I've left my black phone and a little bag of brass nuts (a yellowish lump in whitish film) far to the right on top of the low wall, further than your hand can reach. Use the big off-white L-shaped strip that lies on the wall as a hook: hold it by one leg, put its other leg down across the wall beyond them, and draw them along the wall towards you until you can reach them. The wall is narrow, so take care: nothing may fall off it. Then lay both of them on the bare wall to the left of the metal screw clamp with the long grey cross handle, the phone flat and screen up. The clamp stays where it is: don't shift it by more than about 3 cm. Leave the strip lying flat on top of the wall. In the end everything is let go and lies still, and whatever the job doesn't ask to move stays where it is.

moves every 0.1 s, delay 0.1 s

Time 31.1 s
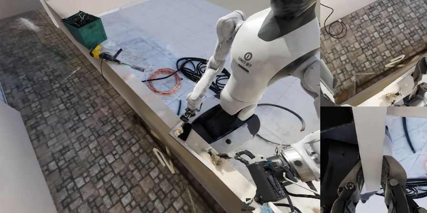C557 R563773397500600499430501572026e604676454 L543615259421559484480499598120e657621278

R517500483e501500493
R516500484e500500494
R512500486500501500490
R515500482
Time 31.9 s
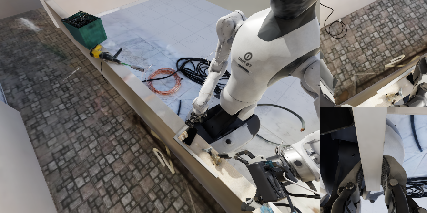C557 R573774386501600499432501573026e606676448 L543615259421559484480499598120e657621278

R508499492
R506500493
R506500493
R507500492
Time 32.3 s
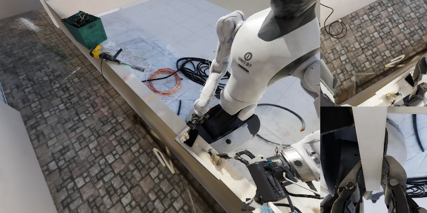C557 R575774384501600499432501573026e606676446 L543615259421559484480499598120e657621278

R507500493500501500490
R504500495
R503500497
R502499499
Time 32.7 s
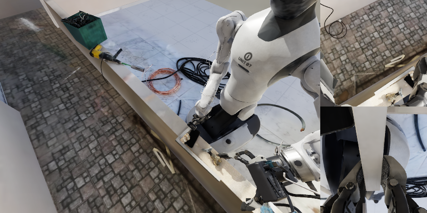C557 R576774382501600500432501574026e607675445 L543615259421559484480499598120e657622278

R502499499
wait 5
R496498503 L501513509499502498500
R492496507 L501525517499505495500
R488495510 L501532521499506494500
R491497508 L501521514499504496500e510495499
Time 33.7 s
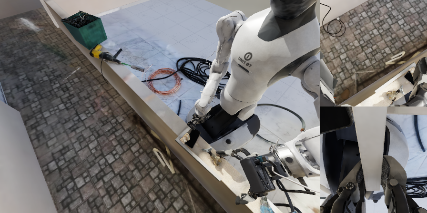C557 R574772384501600499432502573026e607676447 L544622264423563487485501599120e659622278

R490491510 L501522514498504496500e511493498
R489484513 L502526516498505495500
R485481515 L502532522499506494500
R490488510 L501521514499504496500
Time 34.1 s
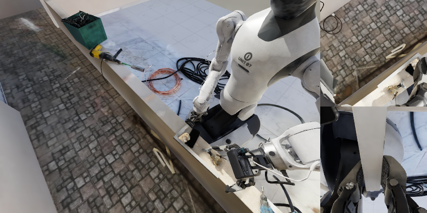C557 R570766388502600499432502573026e606676451 L544632271427567491492504600120e662622278

R487492514 L501521514499505496500
R483492522 L501526518498506496500e503499500
R478492527 L501532522498506495500e503500500
R485495518 L502522514499504496500
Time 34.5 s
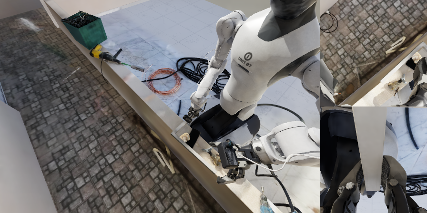C557 R566763394502600499432502573026e605676456 L544640277429571494498507600120e662623278

R484498520 L501521514499504496500
R480500526 L501525518498505495500
R474500533 L502531523499506494500
R483500522 L501522515500504496500
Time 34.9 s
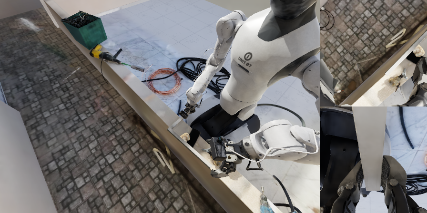C557 R559762402502600499432502573026e603676462 L545650283434575497505509599120e662624279

R483500522 L501522515499504496500
R480500526e488497520 L501526518498505495500
R473500533e485496523 L502532523499507494500
R479499522 L502521516500505496500e497500500
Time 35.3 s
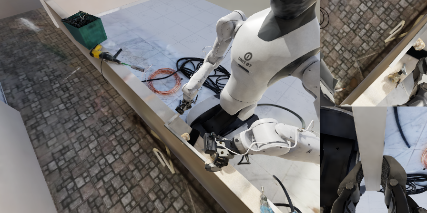C557 R552762414502600499432502573026e600675468 L546662291440580500514511598120e660627280

R480499520 L502521515499504496500e496500500
R478499525 L501525516498505496500
R473499533 L501531522499506494500
R482500524 L501521515499504496500
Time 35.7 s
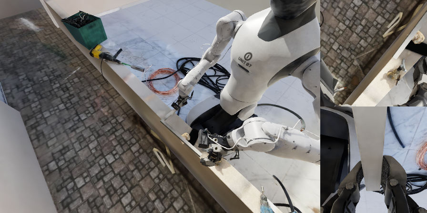C557 R544762423502600499432502573026e596673474 L546672297445583502521511597120e657629281

R484501524e489493517 L501521515499504496500
R483501528e487492520 L501526517499505495500
R476501536 L502531522499506494500
R483500523 L502521514499504496500
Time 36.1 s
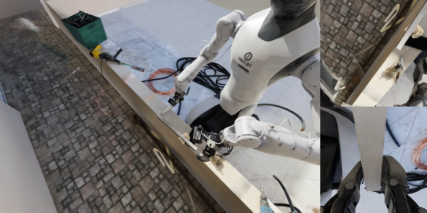C557 R539762432502600499432502573026e593671480 L546680303449586504527512595120e654632282

R484500524500502501490 L502522515499504496500
R482501528 L502527517499505495500e489504503
R479502538 L503532522499506494500e487505504
R486501526e490492514 L501520513499504496500
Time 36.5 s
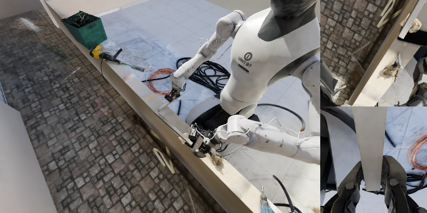C557 R532763442501600498432502573026e590669484 L547690310456589506535511593120e650635284

R486501525e489491514 L501520515499504496500
R483501530 L500525517498505496500
R479500536 L502531522499507494500
R483499525 L502521514500504496500
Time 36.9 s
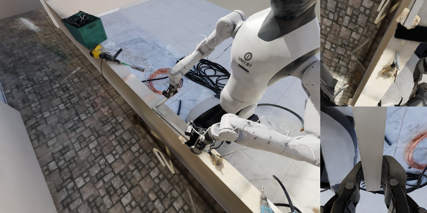C557 R527764453502600498432503573026e586666489 L548700317461592507542511590120e646638286

R484500524501501501490 L502521513499504496500
R482500528 L501526517498505495500
R478500536 L502531522499506494500
R483499525 L502521514499504496500e488502505
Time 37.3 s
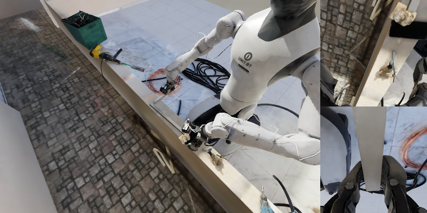C557 R522764463502600499432502573026e584663491 L548710323468594508549510587120e641641290

R486502519 L502521513499504496500e487502505
R486507518 L500525516498505496500
R485508524 L501530521498506495500
R489504516 L502520514499504496500
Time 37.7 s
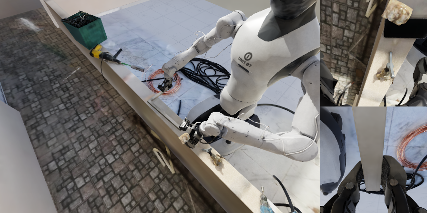C557 R517767473501600499432502574026e580662491 L549721331475597507556508582120e635644294

R493509508 L502521514499504496500
R495517502 L501527517498505495500
R498520501 L502529521499505494500
R497513500 L502520514499504496500
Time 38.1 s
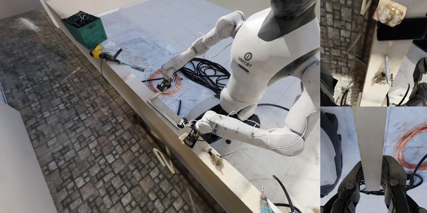C557 R516773475501600499432501574026e577663489 L549731338482598507562506578120e629647300

R496505500 L501517510499503497500
R496500500 L501517510499503497500
R497499500 L501516510499503497500
R497499501 L501513508500502498500
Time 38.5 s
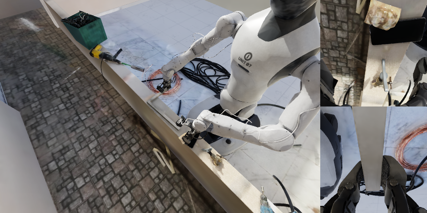C557 R516775475501600499433501574026e576664487 L550737342487599506565504576120e625649305

R497499501 L501510506500502499500
R497499501 L501508505499502499500
R497499501 L501507505
R497499501 L501507505500501498500
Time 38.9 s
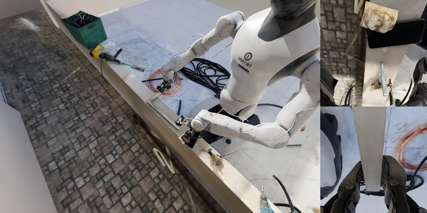C557 R516775475501600499433501574026e576664487 L550740344488599506567504574120e623650307

R498499500 L501507504
L500506505500501499500
L500504503
L501502501
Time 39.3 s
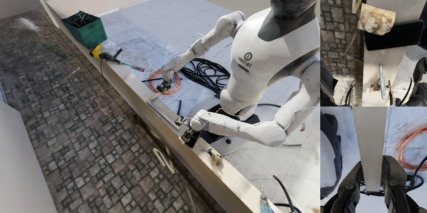C557 R515775475501600499433501574026e576664487 L550743345490599506568503573120e622651309

hold
hold
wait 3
R500499501501500501540 L499515505500501501475
R500499501501500501540 L498529510501502502475
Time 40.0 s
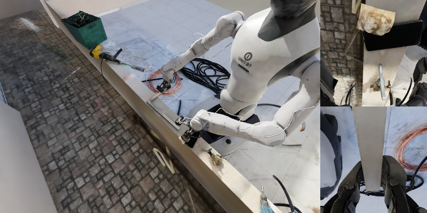C557 R515774475500600499433501574029e576664487 L550744345489599506568503573116e622651310

R502501501500500500538 L501532511502501502484
R502501502500500499519 L500532508502501502500
R502501502500500499506 L500534507
R502501502 L501532507501501501500
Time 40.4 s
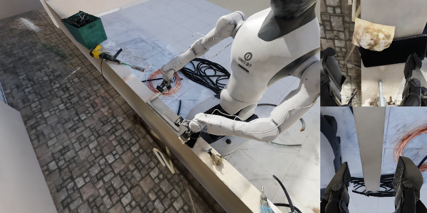C557 R515774475500600499433501574069e576663488 L549758350485598509570504571095e619655319

R501489501 L500532505
R501476501 L501535502
R500475502 L501533501
R502474502 L502518499
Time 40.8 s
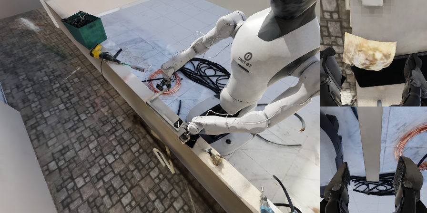C557 R514768474500600499433501574069e578662491 L548770352484598511571504571095e616656328

R503474502 L501505497
R502476502
R503488502
R502490502
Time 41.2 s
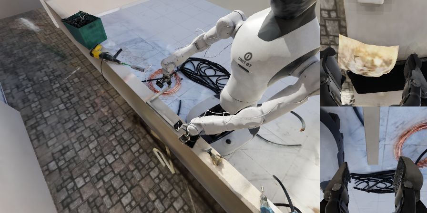C557 R514758474500600499433501574069e581659496 L549773351485598510570504571095e614656333

R503489502
R501488502
R502491502
R502493502
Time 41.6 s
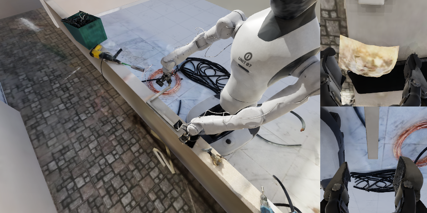C557 R514753475500600499433501574069e581658498 L548773352485598510570504571095e614656333

R502494502
R503494501
R502494501e497491508
R502495502e496490509
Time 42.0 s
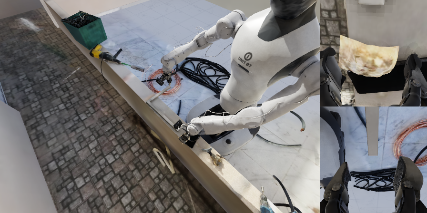C557 R514750474500600499433501575069e582656500 L548773352485598510570504571095e614656333

R502498503
R504501501
R503502500
R503502501
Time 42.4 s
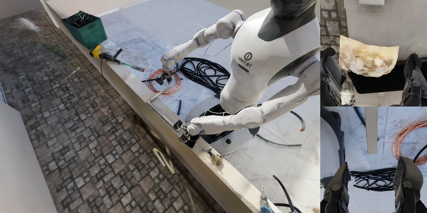C557 R514749475500600499433500574069e581654502 L548773352485598510570504571095e614656333

R503502501
R502502501
R502502501
R502502501
R503501501
R502501500
R502501500
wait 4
L500500500500500500460
L500500500500500500460
L500500500500500500460
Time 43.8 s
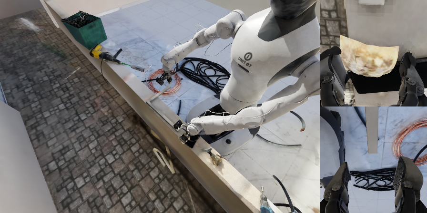C557 R515749475500600499433501574069e581654502 L548773352485598510570504571073e614656333

L500500500500500500460
L500500500500499500460
L500500500500500500460
L501500500500500500460
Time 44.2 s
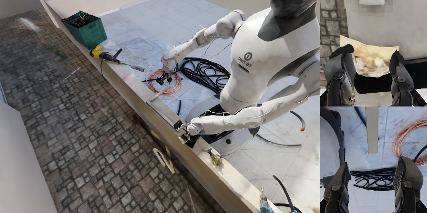C557 R515749475500600499433501574069e581654502 L548773351485598510570504571050e614656333

L501500500500500500460
hold
hold
hold
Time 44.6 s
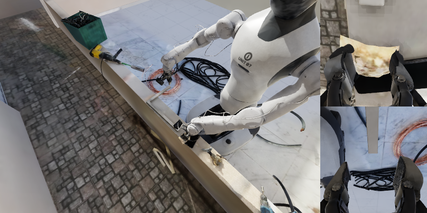C557 R515749475500600499433501574069e581654502 L548773352484598510570504571050e614656332

hold
L501484500
L502466499
L506453496
L511447494
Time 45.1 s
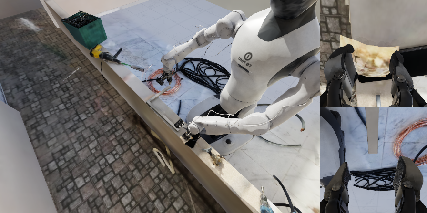C557 R515749475500600499433501574069e581654502 L551762350486599509570504571050e621655320

L517447488
L520448485
L521462482
L520475481
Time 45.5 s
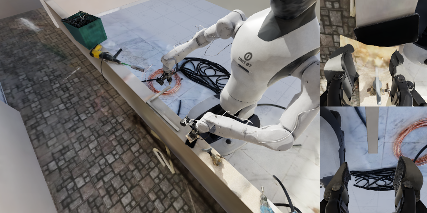C557 R515749475500600499433501574069e581654502 L558745344485598510570504571050e631652304

L522481480
L516487487
L516493485
L522495480
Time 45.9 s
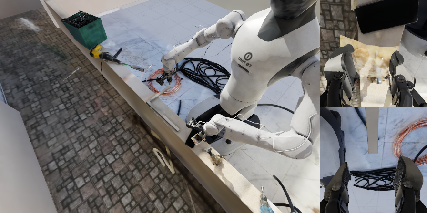C557 R515749475500600499433501574069e581654502 L567737337484598510571504571050e641647294

L526496474
L518497484
L517499483
L521499480
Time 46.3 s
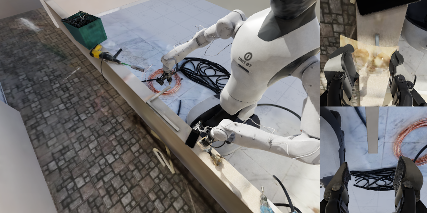C557 R515749475500600499433501574070e581654502 L575737329485598510570504571050e648643289

L526500473
L518500483
L518500483
L522499479
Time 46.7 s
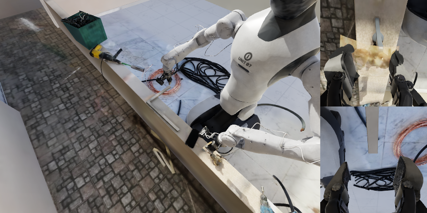C557 R515749475500600499433501574069e581654502 L583737320485598510570504571050e657638285

L526501473
L518500482
L518503483
L521505480
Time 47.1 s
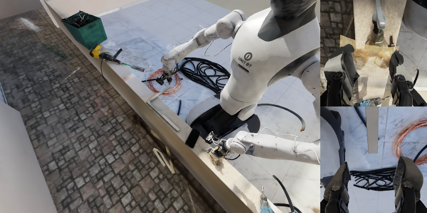C557 R515749475500600499433501574070e581654502 L592737311484598510571504571050e665632282

L527507473
L519505481
L518508482
L520512480
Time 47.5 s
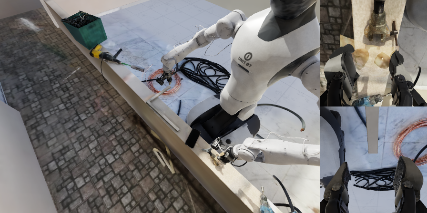C557 R515749475500600499433501574069e581654502 L599739303484598510570504571050e670628281

L527515473
L519511482
L517513483
L518518482
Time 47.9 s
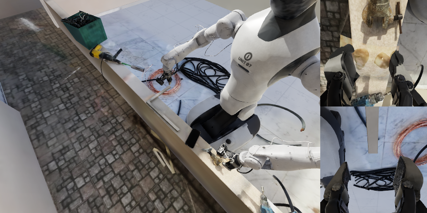C557 R515749475500600499433501574070e581654502 L607744294484598510571504571049e673626281

L523522477
L517515484
L513518487
L513525486
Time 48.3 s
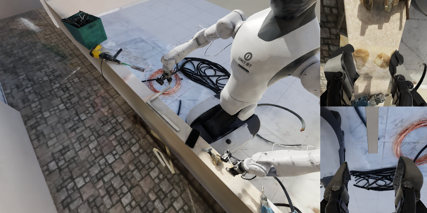C557 R515749475500600499433501574069e581654502 L614751287484598510570504571049e673627282

L517529484
L512521489
L506519496
L501519499
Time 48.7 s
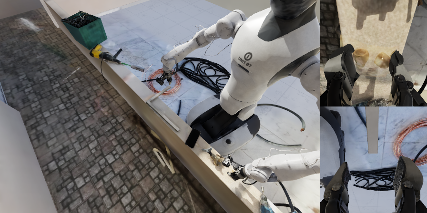C557 R515749475500600499433501574070e581654502 L618761282484598510570504571049e671633284

L502519500
L501515499
L501512499
L500510499
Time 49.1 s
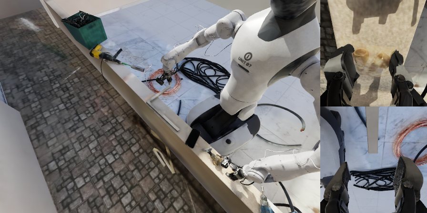C557 R515749475500600499433501574070e581654502 L619768282485598510570504571049e668637286

L501509500
L501508500
L501507500
L500507500
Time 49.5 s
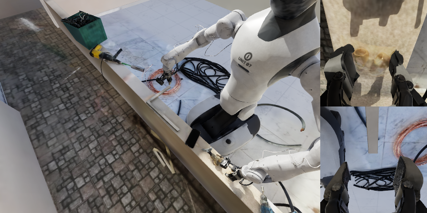C557 R515749475500600499433501574070e581654502 L619770282485598510570504571049e667639287

L500506500
L500503500
hold
hold
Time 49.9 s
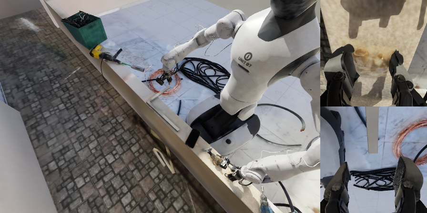C557 R515749475500600499433501574070e581654502 L619772282485598510570504571049e666641288

hold
L500500500500500500540
L500500500500500500540
L500500500500500500540
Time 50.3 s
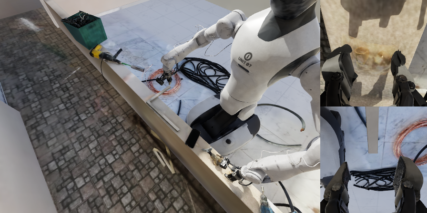C557 R515749475500600499433501574070e581654502 L619772282485598510570504571065e666641288

L500500500500500500526
L500500500500500500512
L500500500500500500505
hold
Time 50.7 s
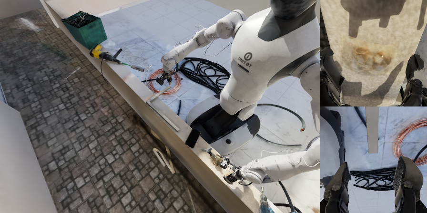C557 R515749475500600499433501574070e581654502 L619772282485598510570504571100e666640287

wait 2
L500477500500496500500
L500454501500493500500
L493447505500492501500
L486451512500491500500
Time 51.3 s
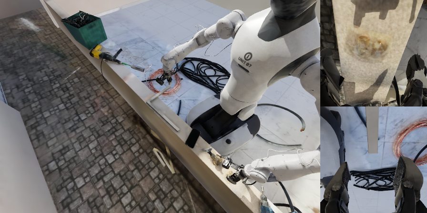C557 R515749475500600499433501574070e581654502 L620761282485599508565503576101e671633284

L482463516499488499500
L481473516498485498500
L479478522498483497500
L476478524497483496500
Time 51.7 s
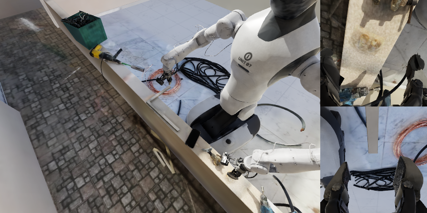C557 R515749475500600499433501574070e581654502 L613746289488599501544504590101e674627282

L473481528498485497500
L472483528499487498500
L479488521499490499500
L478491521499488500500
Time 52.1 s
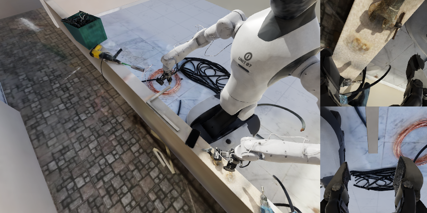C557 R515749475500600499433501574070e581654502 L604740299493600496525506597101e670631283

L477492524500484500500
L482494519501491502500
L484495516500491503500
L481496519500484503500
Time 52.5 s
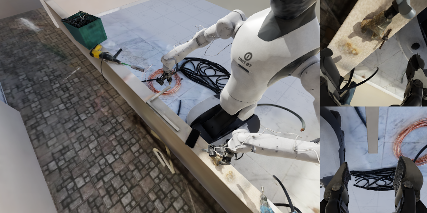C557 R515749475500600499433501574070e581654502 L597737305493599493506507600101e665637285

L475497528501483504500
L475498528501483504500
L475499529501483504500
L476500528501483504500
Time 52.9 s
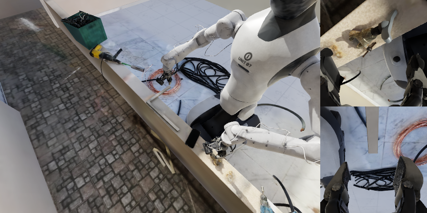C557 R515749475500600499433501574070e581654502 L587736317489599491479506598101e660644290

L485500518501490502500
L486501516500490502500e493518517
L481502518499484503500e491524524
L480503526502482503500
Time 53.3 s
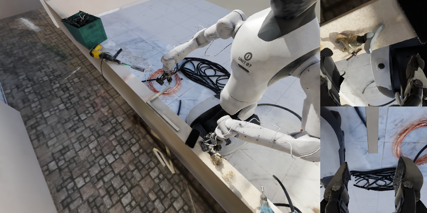C557 R515749475500600499433501574070e581654502 L579737325486598488460505592101e656653298

L481503523501482503500
L478505523500483503500
L480510530503483501500
L486509523503487500500
